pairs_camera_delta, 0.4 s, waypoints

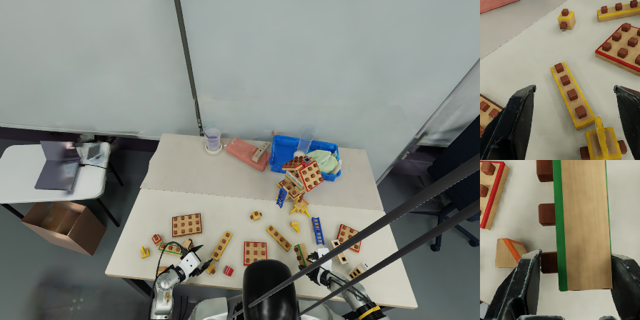R 250 403 911, -38 6 92, 92 4 38, 43. L -124 337 865, 63 -29 72, 65 70 -29, 53. Camera 1016, 3 -66 -75

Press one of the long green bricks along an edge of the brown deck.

R: position x=-85 y=-46 z=+0 rotation rx=+4.7 ry=-21.7 rz=+8.9 grip=-43 | L: position x=+101 y=-58 z=+3 rotation rx=+14.3 ry=+11.4 rz=+14.9 grip=+1
